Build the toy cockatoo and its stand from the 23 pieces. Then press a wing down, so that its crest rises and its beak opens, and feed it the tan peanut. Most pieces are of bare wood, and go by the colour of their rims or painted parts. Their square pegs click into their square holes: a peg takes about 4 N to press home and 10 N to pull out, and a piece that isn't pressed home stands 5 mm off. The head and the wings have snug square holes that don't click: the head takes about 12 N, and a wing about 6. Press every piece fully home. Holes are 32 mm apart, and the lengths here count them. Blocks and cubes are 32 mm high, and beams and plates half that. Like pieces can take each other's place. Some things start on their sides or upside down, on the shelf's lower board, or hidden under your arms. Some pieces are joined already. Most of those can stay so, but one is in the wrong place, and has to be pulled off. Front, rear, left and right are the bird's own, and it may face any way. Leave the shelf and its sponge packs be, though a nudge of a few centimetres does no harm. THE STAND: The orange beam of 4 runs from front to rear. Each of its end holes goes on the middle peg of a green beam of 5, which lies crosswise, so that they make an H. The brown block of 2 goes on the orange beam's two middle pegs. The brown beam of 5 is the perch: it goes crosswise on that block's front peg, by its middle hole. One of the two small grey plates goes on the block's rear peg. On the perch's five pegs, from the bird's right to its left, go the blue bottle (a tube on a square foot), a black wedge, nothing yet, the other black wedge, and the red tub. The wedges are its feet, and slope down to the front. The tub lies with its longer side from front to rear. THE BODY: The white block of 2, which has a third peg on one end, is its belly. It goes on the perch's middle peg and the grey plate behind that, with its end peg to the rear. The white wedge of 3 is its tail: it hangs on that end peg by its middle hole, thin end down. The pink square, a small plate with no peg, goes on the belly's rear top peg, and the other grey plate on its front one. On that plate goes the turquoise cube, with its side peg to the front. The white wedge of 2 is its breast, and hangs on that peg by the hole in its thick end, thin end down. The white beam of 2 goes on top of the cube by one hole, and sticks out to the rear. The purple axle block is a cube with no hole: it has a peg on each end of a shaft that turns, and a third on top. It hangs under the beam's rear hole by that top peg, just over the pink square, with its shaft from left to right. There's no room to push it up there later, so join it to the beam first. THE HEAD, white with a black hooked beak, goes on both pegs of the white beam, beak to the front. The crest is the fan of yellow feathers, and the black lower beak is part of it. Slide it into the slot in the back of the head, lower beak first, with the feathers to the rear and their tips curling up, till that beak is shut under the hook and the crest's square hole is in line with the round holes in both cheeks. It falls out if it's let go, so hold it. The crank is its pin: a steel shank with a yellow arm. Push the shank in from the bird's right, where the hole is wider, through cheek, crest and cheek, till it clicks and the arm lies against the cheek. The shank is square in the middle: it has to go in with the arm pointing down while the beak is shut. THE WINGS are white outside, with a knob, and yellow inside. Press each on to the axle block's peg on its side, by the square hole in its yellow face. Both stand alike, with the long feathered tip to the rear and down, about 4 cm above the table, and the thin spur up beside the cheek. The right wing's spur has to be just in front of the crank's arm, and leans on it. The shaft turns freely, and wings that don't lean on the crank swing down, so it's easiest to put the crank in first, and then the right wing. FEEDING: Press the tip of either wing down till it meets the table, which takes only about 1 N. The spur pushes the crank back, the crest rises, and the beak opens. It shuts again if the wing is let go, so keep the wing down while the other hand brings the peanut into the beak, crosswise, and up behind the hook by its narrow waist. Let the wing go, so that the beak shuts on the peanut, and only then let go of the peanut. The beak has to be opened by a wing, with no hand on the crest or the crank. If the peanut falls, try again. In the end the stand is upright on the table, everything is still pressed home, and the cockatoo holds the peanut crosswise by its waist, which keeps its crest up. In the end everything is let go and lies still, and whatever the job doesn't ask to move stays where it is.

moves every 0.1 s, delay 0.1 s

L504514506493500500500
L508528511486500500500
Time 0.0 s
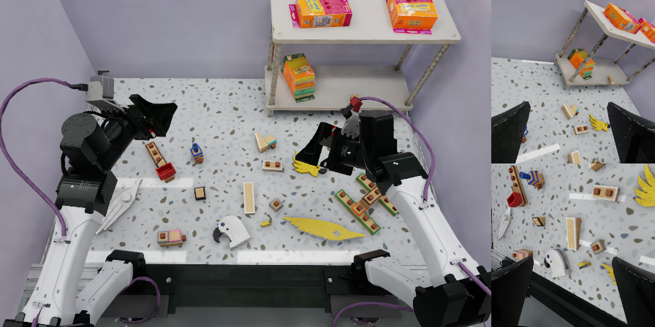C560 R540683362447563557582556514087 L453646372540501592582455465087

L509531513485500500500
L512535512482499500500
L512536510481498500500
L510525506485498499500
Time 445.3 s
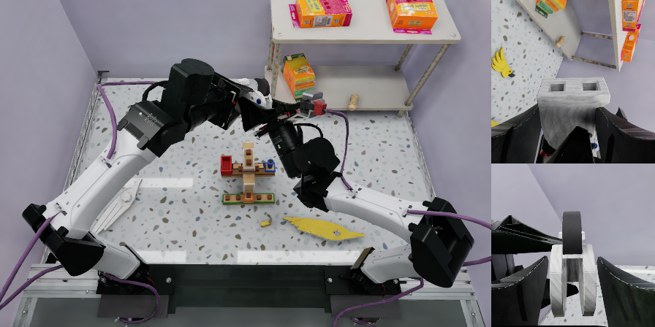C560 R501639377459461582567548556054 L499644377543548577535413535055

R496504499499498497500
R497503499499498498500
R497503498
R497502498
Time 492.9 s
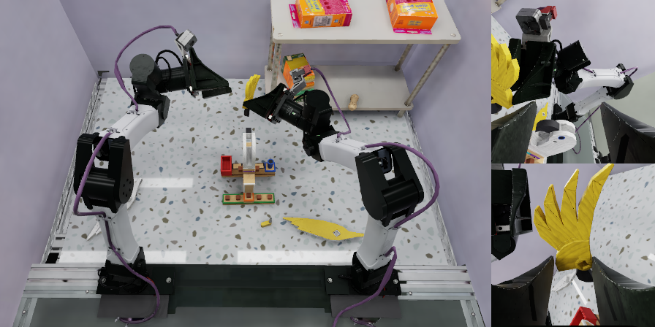C560 R500680405418499558533582547041 L488657398599489512496414449072

R500450479511495516490 L505499509499497499500
R502454480511496514490 L505499509499497499500
R502457481510497513490 L505499509499497499500
R503461481510497512490 L505499508
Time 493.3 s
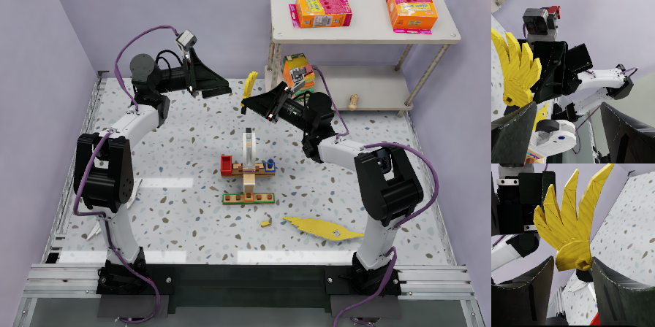C560 R499674402416490553521584550041 L488657398599489512496414449072

R503462481510498511490 L505499508
R504464482510498510490 L504500508
R504465483510499509490 L503501507
R505465483510499509490 L503500507
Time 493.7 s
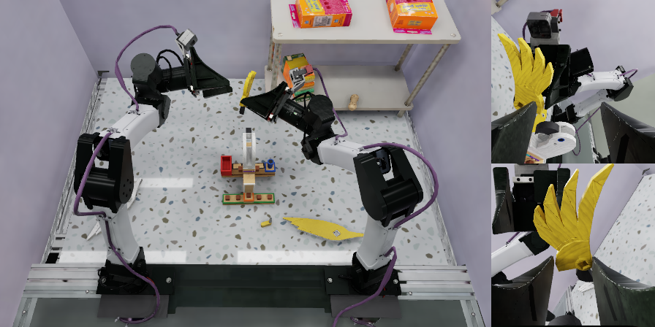C560 R498671400415485550514585550041 L489657398599489512496414449072

R505467484509499508490 L503501507
R505468485509500508490 L503501507
R506470487510500507490 L503501506
R506471488510501506490 L503501506
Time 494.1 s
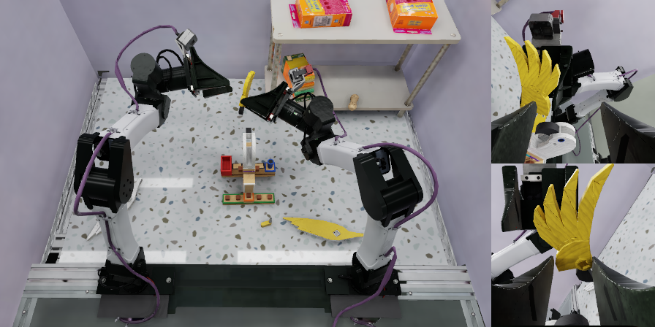C560 R498670398414482548511586550041 L489657398599489512496414449072

R506472489510501506490 L503501506
R506474490509502505490 L503501506
R506474490509502505490 L503501506
R506474490509502505490 L502501506
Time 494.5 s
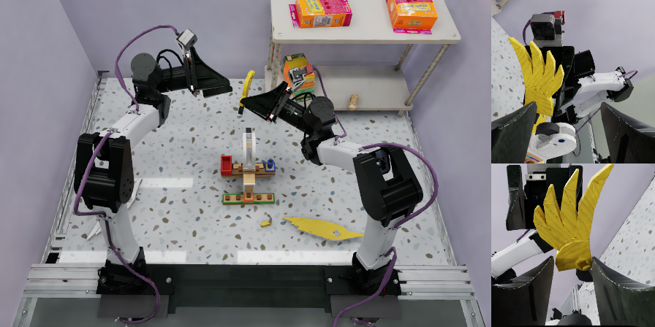C560 R498669398414481548510586551041 L489657399598488513497414449072

R506474490509502505490 L501501504
R506474490509502505490 L500500502
R506474490509502505490
R506474490509502505490
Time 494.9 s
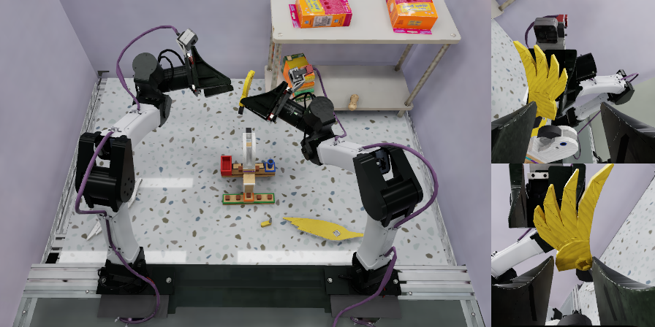C560 R498669398414481548509586551041 L490657400598488514497414450072

R506475491509502505490
R505480495508502504490
R503489499505502503490
R502498502502502501490
